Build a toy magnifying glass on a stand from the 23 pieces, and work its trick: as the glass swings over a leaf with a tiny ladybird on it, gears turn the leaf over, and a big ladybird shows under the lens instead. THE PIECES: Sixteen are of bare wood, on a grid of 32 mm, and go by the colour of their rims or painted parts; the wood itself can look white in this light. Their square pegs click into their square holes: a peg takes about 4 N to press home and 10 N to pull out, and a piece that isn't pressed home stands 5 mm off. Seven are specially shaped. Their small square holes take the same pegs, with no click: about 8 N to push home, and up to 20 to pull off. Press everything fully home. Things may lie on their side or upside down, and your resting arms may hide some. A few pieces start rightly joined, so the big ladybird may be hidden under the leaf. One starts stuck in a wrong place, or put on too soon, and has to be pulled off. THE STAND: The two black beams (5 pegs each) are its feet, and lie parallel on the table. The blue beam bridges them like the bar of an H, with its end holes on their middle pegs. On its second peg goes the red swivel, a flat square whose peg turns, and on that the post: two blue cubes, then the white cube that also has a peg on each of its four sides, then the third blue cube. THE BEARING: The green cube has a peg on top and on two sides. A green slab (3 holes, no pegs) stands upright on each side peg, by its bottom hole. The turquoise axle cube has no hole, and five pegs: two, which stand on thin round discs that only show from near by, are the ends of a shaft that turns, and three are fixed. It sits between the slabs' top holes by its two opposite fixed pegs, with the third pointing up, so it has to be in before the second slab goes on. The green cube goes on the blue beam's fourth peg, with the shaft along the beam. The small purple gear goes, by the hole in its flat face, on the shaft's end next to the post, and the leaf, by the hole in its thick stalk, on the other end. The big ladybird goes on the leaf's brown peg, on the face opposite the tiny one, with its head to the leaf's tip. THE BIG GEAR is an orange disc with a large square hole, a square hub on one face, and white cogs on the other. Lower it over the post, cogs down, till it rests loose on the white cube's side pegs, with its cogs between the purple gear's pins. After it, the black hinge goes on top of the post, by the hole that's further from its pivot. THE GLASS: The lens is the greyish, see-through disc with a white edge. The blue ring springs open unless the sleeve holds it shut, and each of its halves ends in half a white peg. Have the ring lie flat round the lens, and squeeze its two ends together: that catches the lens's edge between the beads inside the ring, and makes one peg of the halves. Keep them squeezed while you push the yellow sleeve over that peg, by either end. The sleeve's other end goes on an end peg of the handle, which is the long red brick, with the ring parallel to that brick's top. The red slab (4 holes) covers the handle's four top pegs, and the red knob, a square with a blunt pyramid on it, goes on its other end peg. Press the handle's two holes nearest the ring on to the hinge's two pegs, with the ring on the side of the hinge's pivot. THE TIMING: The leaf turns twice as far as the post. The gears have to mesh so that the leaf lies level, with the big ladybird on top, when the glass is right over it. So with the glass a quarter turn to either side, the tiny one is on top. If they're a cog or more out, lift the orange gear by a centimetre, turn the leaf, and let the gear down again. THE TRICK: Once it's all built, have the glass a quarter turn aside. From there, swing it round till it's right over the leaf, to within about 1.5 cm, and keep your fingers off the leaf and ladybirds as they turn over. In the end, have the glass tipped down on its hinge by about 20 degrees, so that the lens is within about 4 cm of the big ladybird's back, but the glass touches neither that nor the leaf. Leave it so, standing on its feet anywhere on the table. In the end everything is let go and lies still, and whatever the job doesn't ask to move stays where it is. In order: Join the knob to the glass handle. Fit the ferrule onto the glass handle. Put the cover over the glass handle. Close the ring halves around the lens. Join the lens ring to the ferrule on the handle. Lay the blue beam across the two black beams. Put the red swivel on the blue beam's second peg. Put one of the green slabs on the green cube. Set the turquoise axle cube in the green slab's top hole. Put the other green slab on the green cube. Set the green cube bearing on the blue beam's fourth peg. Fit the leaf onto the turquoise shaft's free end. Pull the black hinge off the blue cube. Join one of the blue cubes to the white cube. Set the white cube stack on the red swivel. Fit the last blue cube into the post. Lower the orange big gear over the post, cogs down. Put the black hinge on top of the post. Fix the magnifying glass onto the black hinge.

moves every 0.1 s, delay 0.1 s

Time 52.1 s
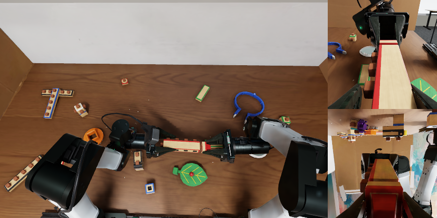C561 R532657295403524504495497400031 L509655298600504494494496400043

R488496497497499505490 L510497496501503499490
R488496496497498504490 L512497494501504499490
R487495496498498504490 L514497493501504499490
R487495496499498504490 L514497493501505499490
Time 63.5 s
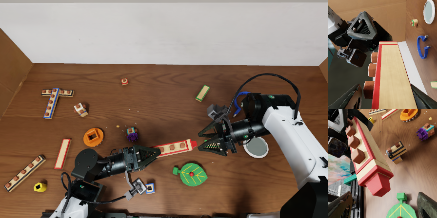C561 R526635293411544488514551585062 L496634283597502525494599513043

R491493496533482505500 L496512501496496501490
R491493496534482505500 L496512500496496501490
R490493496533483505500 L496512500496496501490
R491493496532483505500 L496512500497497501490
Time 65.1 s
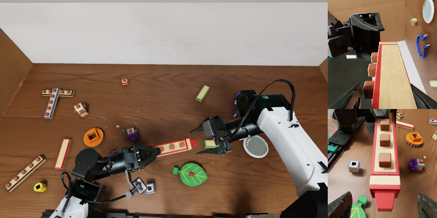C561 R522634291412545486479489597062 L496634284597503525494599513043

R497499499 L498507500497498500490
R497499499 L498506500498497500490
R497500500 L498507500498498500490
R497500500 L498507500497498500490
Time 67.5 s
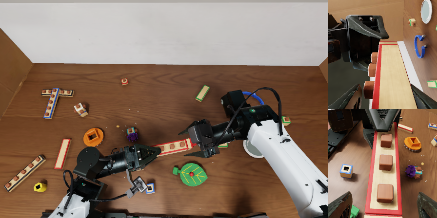C561 R512636291412546488478481596062 L496635285597504525493599512043

R493505496494501501500 L499495499
R495505494493501500500 L499497499501499500490
R497505493493501500500 L499498500
R498505494494501500500
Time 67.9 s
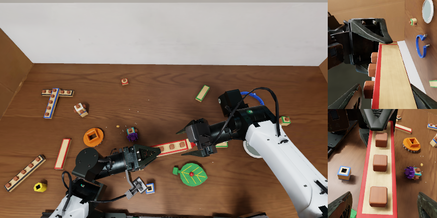C561 R511636291412546489478482596062 L496634284597503525494599513043

R499505494495501501500
R499505494495501501500
R499505493495501500500
R499505493494501500500
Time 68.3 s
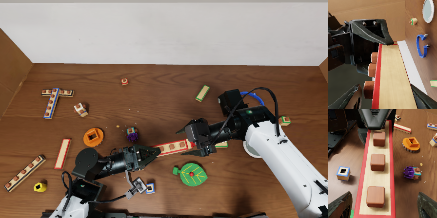C561 R511636292412546489479482596062 L496634284597503525494599514043

R500505492495500500500
R500505492495500500500
R500505493495500501500
R500504493495500501500
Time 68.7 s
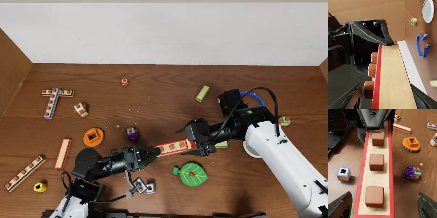C561 R510636292412546489479482596062 L496634284597503525494599514043

R500505493495500500500
R500505493495500500500
R500505493495500501500
R499507490494500500500
R499509487492500500500
R499510485490500500500
R500508487492500501500
R500506489493501501500
R500501494496501501500
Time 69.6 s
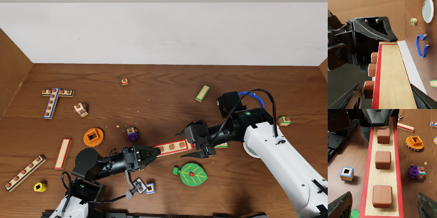C561 R510637290412546488478485597062 L496634284597503525494599514043

R500496499499501501500
R500496499
R500496499
R500496499
R499496499
R499496499
R500496499
R500496499
R500496499
R499496499
R499496499
R500496499
R500496499
R500496499
R499496498500500501460
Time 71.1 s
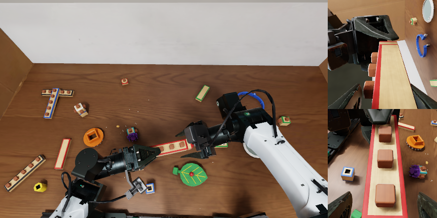C561 R510638290412546487479486597062 L496634284597503526494599514043

R499496498500500501460
R500496499500500501460
R500496499500500501469
R500496499499500501469
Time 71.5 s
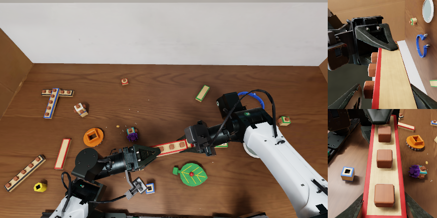C561 R510638290412546487479486597032 L496634284597503525494599514043

R499496499500500501469
R499496499
R500496499
R500496499
R500496499
R499496499
R499496499
R500496499
R500496499
R500496499
R499496499
R499496499
R500496499
R500496499
R500496499 L500500500500500500526
R499496499 L500499500500500500526
R499496499 L500500500500500500522
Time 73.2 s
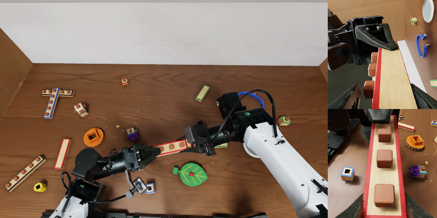C561 R510638290412546487479486597032 L496634284597503526494599514056

R500496498 L500502499
R500496498 L501504499
R499496498 L501504499
R499496498 L501504498
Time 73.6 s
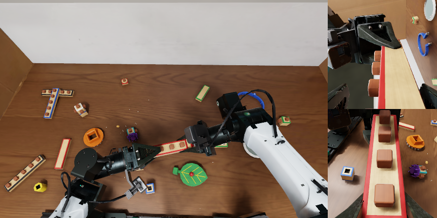C561 R510638290412546487479486597032 L496633285596502526494599515068

R500496498 L501504498
R500496498 L501504498
R499496498 L501504498
R499496498 L501504498
R500496498 L501504498
R500496498 L501504498
R499496498 L501504498
R499496498 L501504498
R500496498 L501504498
R500496498 L501503498
R499496498 L501503497
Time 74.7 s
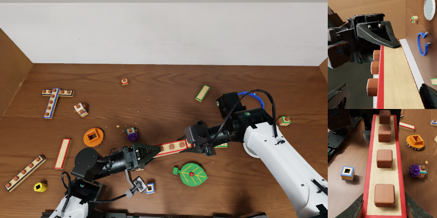C561 R510638290412546487479486597032 L496633285596502527494599514068

R499496498 L500502498
R500496498 L500502498
R500496498 L500502498
R499496498 L500502498
R499496498 L500502498
R500496498 L500502498
R500496498 L500502498
R499496498 L500502498
R499496498 L500502498
R500496498 L493499496500500500500
R500496498 L485495493502500500500
R499496498 L477498489502500500500
R499496498 L475505486500502500500
R500496498 L479512484498504500500
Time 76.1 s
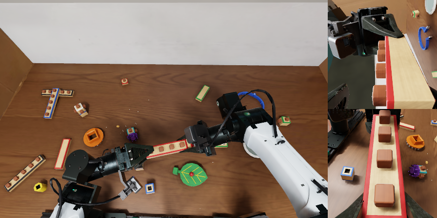C561 R510638290412546487479486597032 L490631285595501531493598516068

R500496499 L483514483497505500500
R500496498 L487513484496506500500
R499496498 L489511486496505500500
R499496498 L491511487495505500500
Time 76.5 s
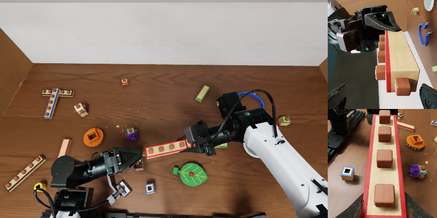C561 R510638290412546487479486597032 L483631282595501531493598519068

R500496498 L493510488496504500500
R500496498 L494508490497504500500
R499496498 L494506492497503500500
R499496498 L493505494497503500500
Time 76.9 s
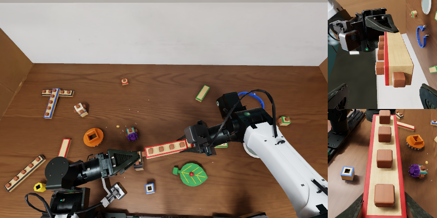C561 R510638290412546487479486597032 L480632281596502529493598516068

R500496498 L494502495
R500496498 L497501496501503500500
R499496498 L499500496
R499496498 L500501497
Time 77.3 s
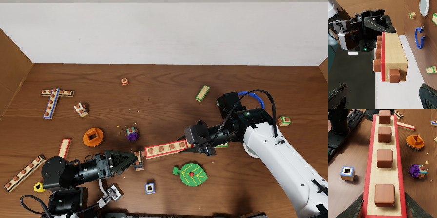C561 R510638290412546487479486597032 L478632280596502528493599516068

R500496498 L500502498
R500496498 L500502499
R499496498 L500502499
R499496498 L500502499
R500496498 L500502499
R500496498 L500502499
R499496498 L500502499
R499496498 L500502499
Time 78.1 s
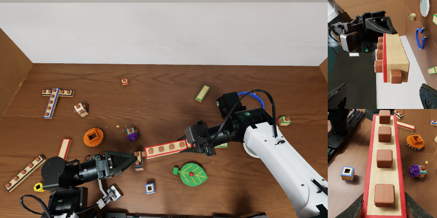C561 R510638290412546487479486597032 L478632280596502527493598517068

R500496498 L500502499
R500496498 L499502500
R499496498 L497498502497498499500
R499496498 L495494505495495499500
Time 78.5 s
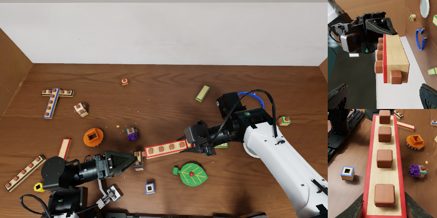C561 R510638290412546487479486597032 L478632280596502527494599516068

R500496498 L491495507489492497496
R500496498 L487494510487488497500
R499496498 L483495513483485495495
R499496498 L481496515482482495500
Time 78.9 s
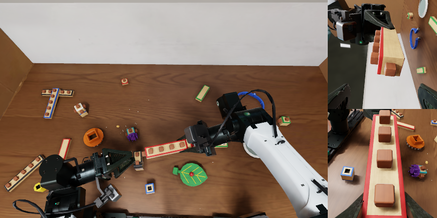C561 R510638290412546487479486597032 L476633281594504534497600499064

R500496498 L478498516479481493500
R500496498 L477499516478480493500
R499496498 L475500516478479492500
R499496498 L474500515478479491500
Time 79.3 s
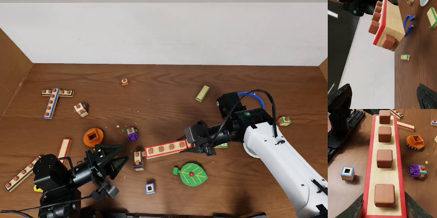C561 R510638290412546487479486597032 L469635285586508550508595471062

R500496498 L472501514477478490500
R500496498 L472502513476477489500
R500496498 L470504513476477488500
R499496498 L468507513475476487500
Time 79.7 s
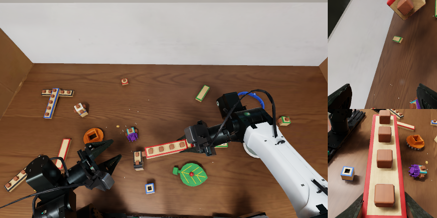C561 R510638290412546487479486597032 L461638289575515565528582449062

R499496498 L466508512474475486500
R499496498 L466509511474474485500
R500496498 L465509509475473485500
R500496499 L464510507475472484500
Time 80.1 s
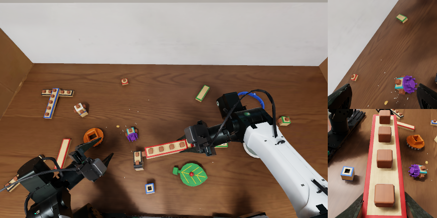C561 R510638290412546487479486597032 L451642293560525576554558439062

R499496499 L463510505475471483500
R499496499 L462511504476471483500
R499496498 L461511502477470483500
R500496499 L461512501477469483500
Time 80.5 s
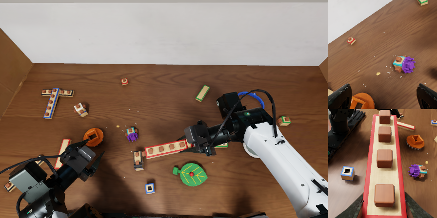C561 R510638290412546487479486597032 L440647294542538582579529446062

R500496498 L461512499478467483500
R499496499 L460512497478466482500
R499496499 L460512494479465482500
R499496498 L460512493479464483500
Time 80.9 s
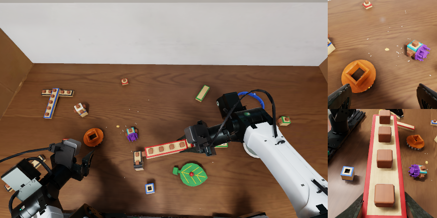C561 R510638290412546487479486597032 L429652294524552582596502471062

R499496498 L460511491481463484500
R500496499 L460511489481462484500
R500496499 L460512487482462485500
R499496499 L460511486483462486500
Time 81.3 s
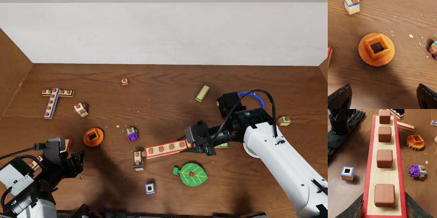C561 R510638290412546487479486597032 L418657292507567574598481508062

R499496499 L461510484484461487500
R499496498 L462509483484461488500
R499496499 L463508482485461490500
R500496499 L463507481486460491500
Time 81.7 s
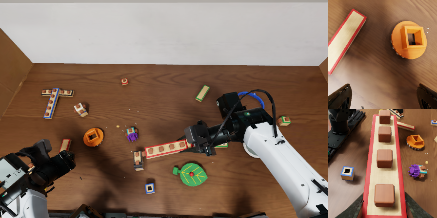C561 R510638290412546487479486597032 L408663288495580560584471546062

R500496498 L465507479486460492500
R499496498 L466506478486461493500
R499496499 L466505478486461494500
R499496498 L467504477487462496500
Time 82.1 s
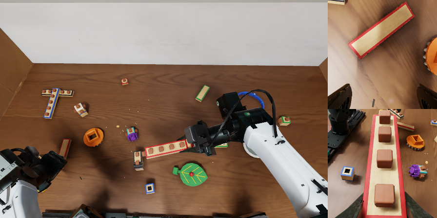C561 R510638290412546487479486597032 L399667283485589543556472578062

R500496499 L468503477487462498500
R500496498 L469503476487463499500
R499496499 L470502476487463500500
R499496499 L471501475487464500500
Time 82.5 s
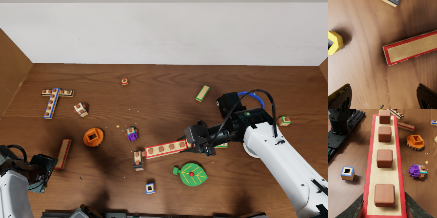C561 R510638290412546487479486597032 L391670277480595524523481595062

R499496498 L473500475488465502500
R499496498 L473499476488466503500
R500496499 L476502479490472504500
R500496499 L477505482491478505500
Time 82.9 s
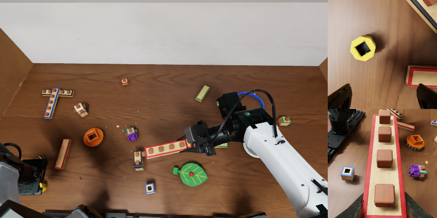C561 R510638290412546487479486597032 L386672272478597507494492599062

R499496499 L484509485493486505500
R499496499 L489511487495492505500
R499496498 L494507489496495503500
R499496498 L500507488495497501500
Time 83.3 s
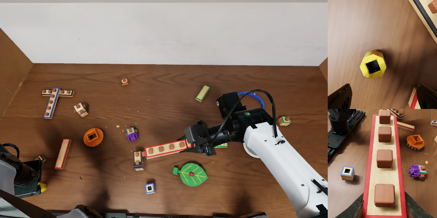C561 R510638290412546487479486597032 L380675269475597499476495597062

R499496498 L501506489495498500500
R500496498 L501505490495499500500
R500496499 L502506490495499500500
R499496499 L502505491495499500500
R499496499 L501505491496499501500
R499496499 L502505491496499501500
R500496499 L502505490495500500500
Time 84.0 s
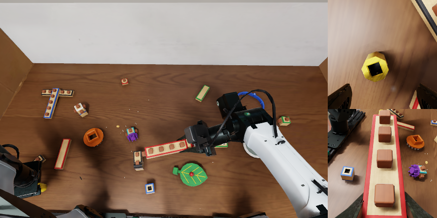C561 R510638290412546487479486597032 L380676268475597498475495597062

R500496499 L502504491495500500500
R499496499 L501504491495500501500
R499496499 L501503491496500501500
R499496499 L501504491496500501500
R499496499 L501504491496500500500
R500496499 L502504491496500500500
R500496499 L501503491496500500500
R499496499 L502503492496500500500
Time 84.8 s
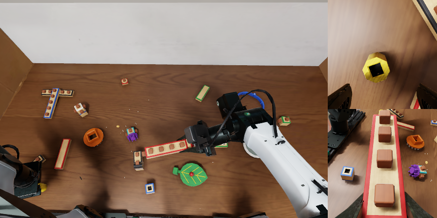C561 R510638290412546487479486597032 L380676268475597498474496597062

R499496499 L502503492496500500500
R499496499 L502503492496500500500
R499496499 L502504492496500500500
R500496499 L502503492496500500500
R500496499 L502503492496500500500
R499496499 L502503493496500500500
R499496499 L502503493496500500500
R499496499 L502503493496500500500
R499496499 L502503493496500500500
R500496499 L499499496498503499500
R500496499 L497494499500506497500
R499496499 L496492499501512494500
R499496499 L493489503502517492500
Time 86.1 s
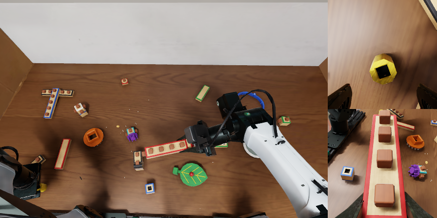C561 R510638290412546487479486597032 L380676266475597495475498597062

R499496499 L490486507503523491500
R499496499 L490485508503527490500
R500496499 L490486507504529490500
R500496499 L490486507504529490500
